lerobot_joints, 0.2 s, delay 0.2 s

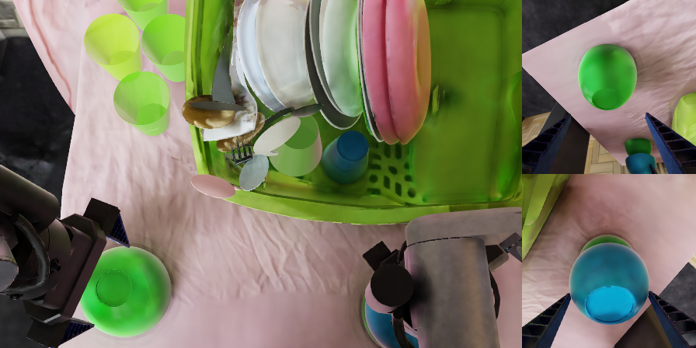R joints -68 -64 73 -140 -71 88 59, 195 -182 104, -1 -14 -99, -82 -57 9, 103. L joints -34 76 -34 -130 87 81 -34, 233 197 129, -10 -21 -97, 92 -39 -1, 103. Camera 179 6 974, 22 0 -98, -1 -100 0
{"right_j1.pos": -67.7, "right_j2.pos": -64.2, "right_j3.pos": 73.5, "right_j4.pos": -140.4, "right_j5.pos": -71.0, "right_j6.pos": 88.0, "right_j7.pos": 58.6, "right_grip.pos": 100, "left_j1.pos": -33.8, "left_j2.pos": 76.5, "left_j3.pos": -33.9, "left_j4.pos": -130.3, "left_j5.pos": 87.1, "left_j6.pos": 80.6, "left_j7.pos": -34.3, "left_grip.pos": 99}

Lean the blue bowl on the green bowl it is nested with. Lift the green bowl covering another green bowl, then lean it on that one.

{"right_j1.pos": -80.0, "right_j2.pos": -32.1, "right_j3.pos": 82.3, "right_j4.pos": -120.5, "right_j5.pos": -76.7, "right_j6.pos": 103.3, "right_j7.pos": 71.9, "right_grip.pos": 60, "left_j1.pos": -30.6, "left_j2.pos": 73.8, "left_j3.pos": -37.8, "left_j4.pos": -130.1, "left_j5.pos": 79.0, "left_j6.pos": 77.7, "left_j7.pos": -37.2, "left_grip.pos": 100}
